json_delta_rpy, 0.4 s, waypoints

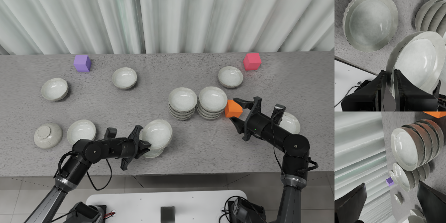R 314 -243 214, 76 46 -46, -54 3 -84, 68. L 211 68 151, 27 -64 -72, 70 -39 60, 10. Camera 0 5 850, 44 -2 -90, -3 -100 0

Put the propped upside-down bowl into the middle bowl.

{"right": {"position": {"x": -6.2, "y": -121.2, "z": -74.0}, "rotation": {"roll": -10.9, "pitch": 12.8, "yaw": -21.8}, "grip": 0.70}, "left": {"position": {"x": 13.1, "y": 40.8, "z": -50.0}, "rotation": {"roll": 20.0, "pitch": -8.0, "yaw": -11.1}, "grip": 0.00}}
